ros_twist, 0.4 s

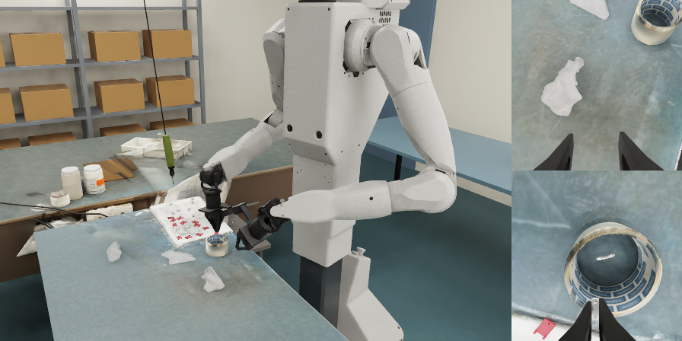R 251 -313 83, 1 14 -99, 100 3 2, 6. L 360 -59 160, 6 -66 -75, -100 -9 -1, 34. Base. Head -55 55. Camera 1243 872 882, -67 -66 -34, -70 71 0

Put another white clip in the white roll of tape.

right_twist: {linear: {x: 0.021, y: 0.031, z: -0.001}, angular: {x: 0.04, y: 0.01, z: -0.14}}
right_gripper: {position: 0.000}
left_twist: {linear: {x: 0.000, y: 0.000, z: 0.000}, angular: {x: 0.00, y: 0.00, z: 0.00}}
left_gripper: {position: 0.034}
cmd_vel: {linear: {x: 0.000, y: 0.000}, angular: {z: 0.000}}
head: {pan: 0.00, tilt: 0.00}
